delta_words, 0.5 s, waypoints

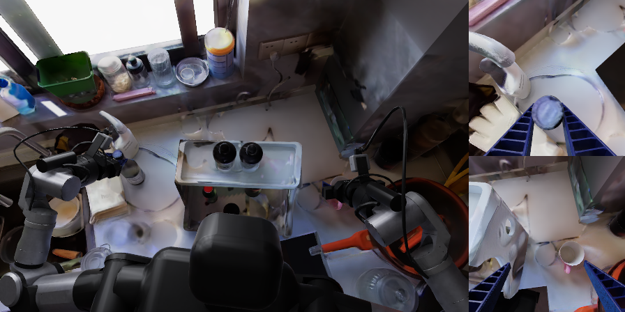R 329 900 285, -11 79 60, 99 3 14, 103. L -363 1006 396, 34 74 58, 87 0 -50, 36. Camera 1215, 1 93 37, 100 -2 0

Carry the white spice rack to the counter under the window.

R left 31 down 6 near 13 tipaway 1 cw 4 tipleft 21 close 10 L left 4 up 47 near 9 tipaway 0 open 34
